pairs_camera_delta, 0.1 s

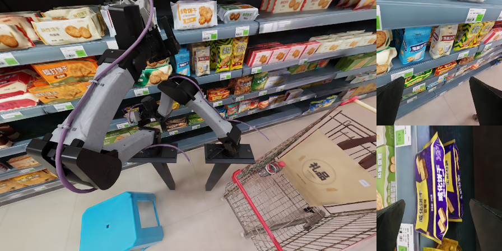R -324 -78 813, -88 2 47, -17 -94 -28, 87. L -77 -300 480, 31 -70 64, 88 -3 -46, 86. Camera 441, -1 -61 -79

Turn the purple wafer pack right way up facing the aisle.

R: position x=-4 y=+14 z=+10 rotation rx=-1.0 ry=+0.8 rz=-0.6 grip=+1 | L: position x=+0 y=+0 z=+0 rotation rx=+0.0 ry=+0.0 rz=-0.1 grip=+1
